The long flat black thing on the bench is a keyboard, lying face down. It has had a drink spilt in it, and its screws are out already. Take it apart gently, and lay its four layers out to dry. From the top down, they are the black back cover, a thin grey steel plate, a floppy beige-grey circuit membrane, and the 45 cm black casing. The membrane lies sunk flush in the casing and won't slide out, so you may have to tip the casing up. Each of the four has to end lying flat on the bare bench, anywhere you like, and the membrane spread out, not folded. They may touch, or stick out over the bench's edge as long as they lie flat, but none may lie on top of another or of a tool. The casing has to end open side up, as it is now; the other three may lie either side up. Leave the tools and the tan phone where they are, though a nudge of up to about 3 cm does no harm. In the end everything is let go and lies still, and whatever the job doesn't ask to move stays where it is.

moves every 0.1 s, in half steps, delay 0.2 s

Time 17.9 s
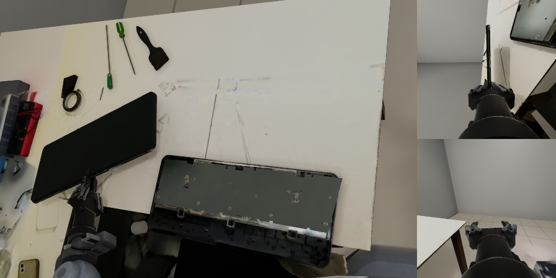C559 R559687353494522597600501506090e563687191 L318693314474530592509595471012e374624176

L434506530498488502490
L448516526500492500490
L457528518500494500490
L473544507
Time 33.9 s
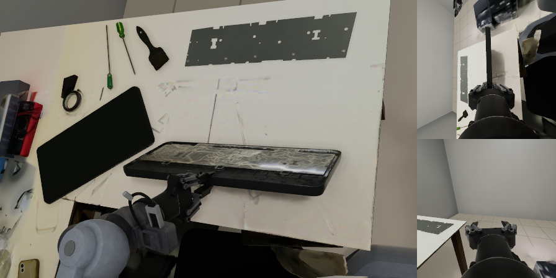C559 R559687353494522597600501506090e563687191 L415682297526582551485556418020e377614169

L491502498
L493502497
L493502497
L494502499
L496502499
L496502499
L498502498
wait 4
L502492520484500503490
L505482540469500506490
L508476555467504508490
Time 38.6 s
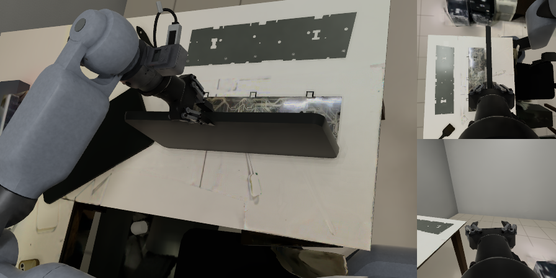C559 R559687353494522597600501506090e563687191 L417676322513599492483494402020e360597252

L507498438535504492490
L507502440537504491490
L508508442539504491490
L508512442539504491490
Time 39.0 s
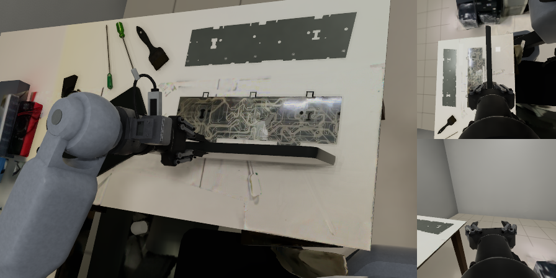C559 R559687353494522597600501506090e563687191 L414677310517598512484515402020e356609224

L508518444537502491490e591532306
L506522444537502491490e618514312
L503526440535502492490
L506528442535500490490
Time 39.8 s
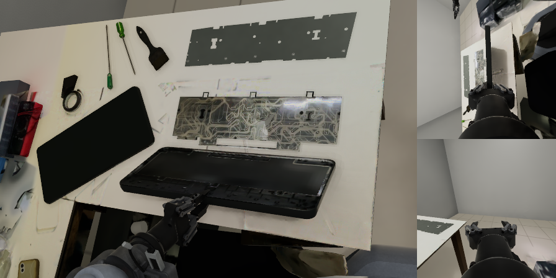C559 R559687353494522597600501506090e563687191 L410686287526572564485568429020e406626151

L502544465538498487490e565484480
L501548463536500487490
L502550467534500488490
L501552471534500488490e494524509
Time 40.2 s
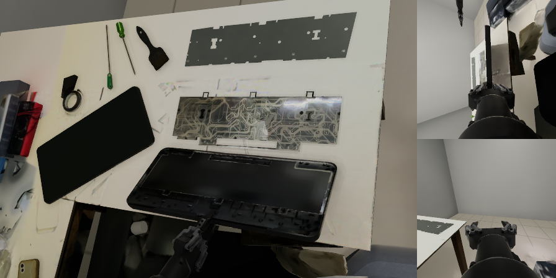C559 R559687353494522597600501506090e563687191 L410695279530551581488586450020e428627143

L500556476534500488490e474532515
L498560476533500490490
L499550486519498492504
L499542492507498495500e448502514
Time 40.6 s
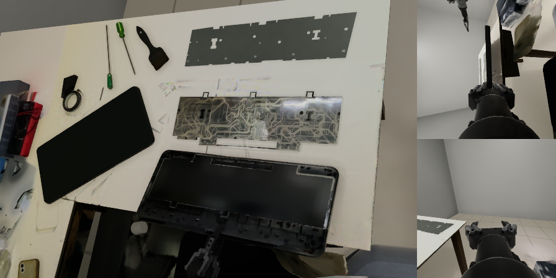C559 R559687353494522597600501506090e563687191 L409705273533526591494596474020e427631145

L500530498504500497514e431484511
L505528495500502498508
L504520499502500498519
L503514504504500497514e452494515
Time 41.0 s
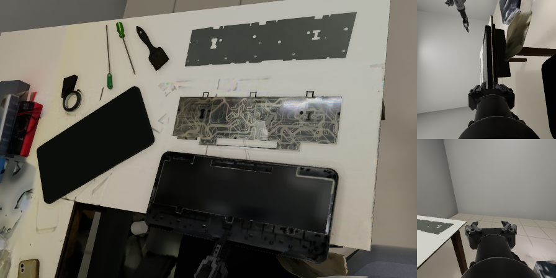C559 R559687353494522597600501506090e563687191 L408714271533521592495598479024e419634148

L497504482504500497510e437470512
L499500451
L494492444
L492482455e467454500
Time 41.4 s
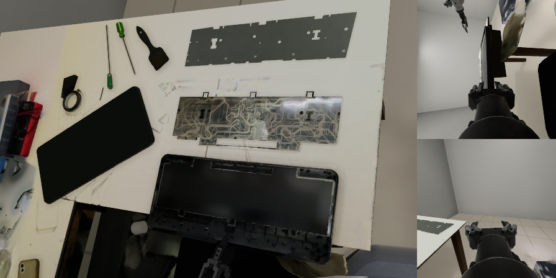C559 R559687353494522597600501506090e563687191 L408718267533520592496598480043e411631150

L495460472e460440501
L503446485
L505432495
L500428498
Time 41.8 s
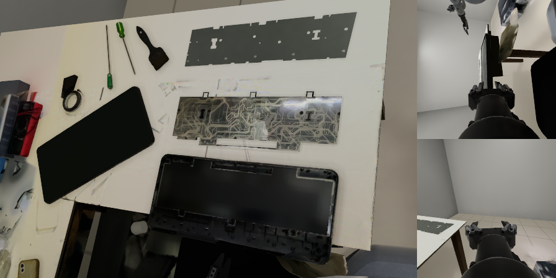C559 R559687353494522597600501506090e563687191 L406714258532522592496598479043e407621149

L500452502e484460501
L503476508e483482505
L508490509
L503490508
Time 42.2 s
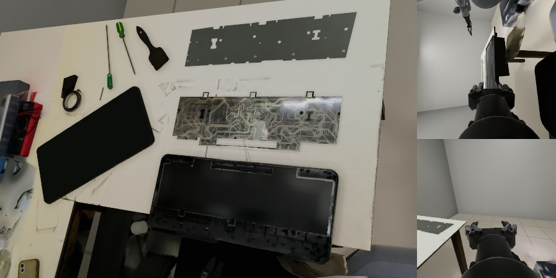C559 R559687353494522597600501506090e563687191 L406705256532522592495598479043e406611147

L503490508
L503490508
L503492506
L501494504
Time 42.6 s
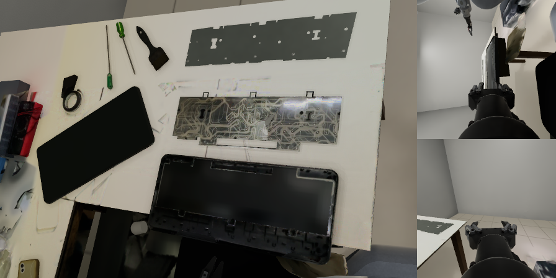C559 R559687353494522597600501506090e563687191 L406705256533521592496598479043e405611148

L500496502
hold
hold
hold
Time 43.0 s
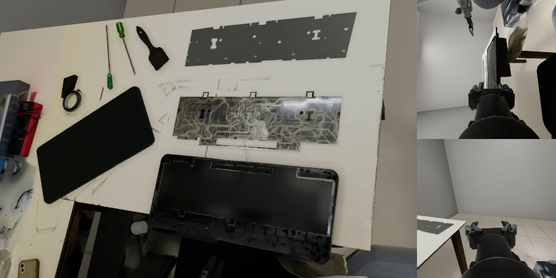C559 R559687353494522597600501506090e563687191 L406704257533520592497598480043e405611148

hold
hold
hold
hold
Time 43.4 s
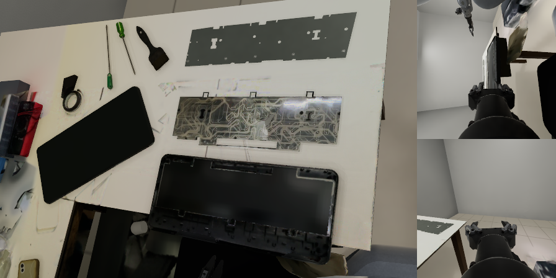C559 R559687353494522597600501506090e563687191 L406704257533520592497598480043e405611148

hold
hold
hold
hold
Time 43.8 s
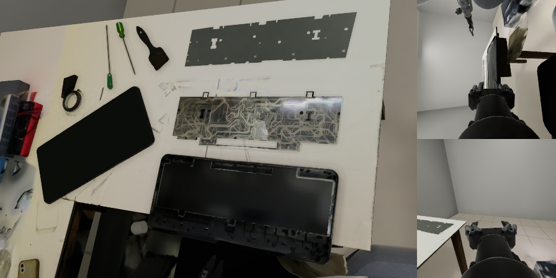C559 R559687353494522597600501506090e563687191 L406704257533520592497598480043e405611148

hold
hold
hold
hold
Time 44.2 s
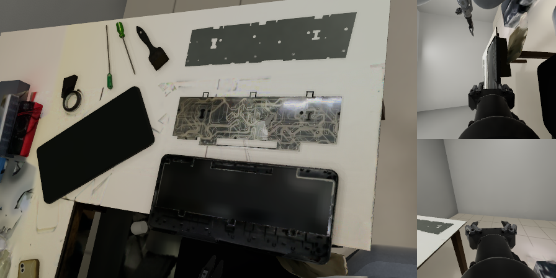C559 R559687353494522597600501506090e563687191 L406704257533520592497598480043e405611148

done
